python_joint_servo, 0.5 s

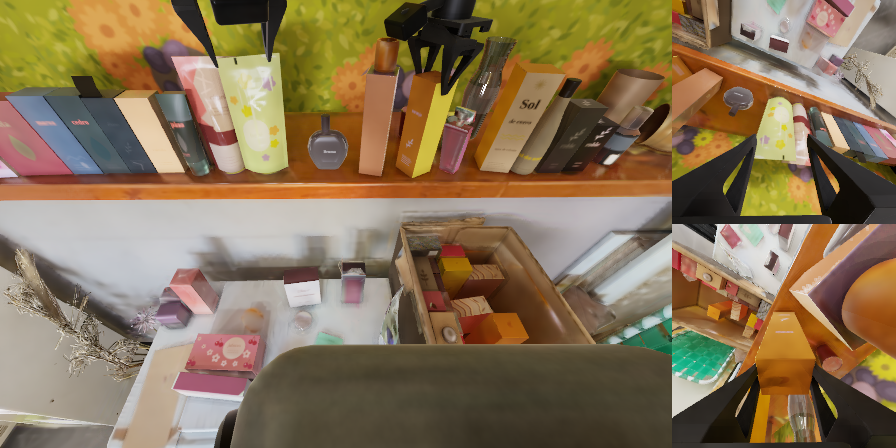R joints -106 31 -76 -65 18 -4 -94, 543 -112 523, 0 0 -100, 86 50 0, 52. L joints -135 45 -104 -73 22 -55 -78, 431 175 592, 25 9 -96, -36 93 -1, 61. Torso joints 705. Base. Camera 63 60 671, 69 0 -72, 0 -100 0
right.servo_j([-1.855, 0.545, -1.333, -1.134, 0.322, -0.075, -1.636])
right.gripper.move(0.052)
left.servo_j([-2.365, 0.790, -1.820, -1.278, 0.380, -0.965, -1.353])
left.gripper.move(0.061)
torso.move(0.705)
base.move(0.000, 0.000, 0.000)

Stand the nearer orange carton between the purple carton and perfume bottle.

right.servo_j([-1.855, 0.543, -1.333, -1.134, 0.322, -0.075, -1.633])
right.gripper.move(0.070)
base.move(0.000, 0.000, 0.001)
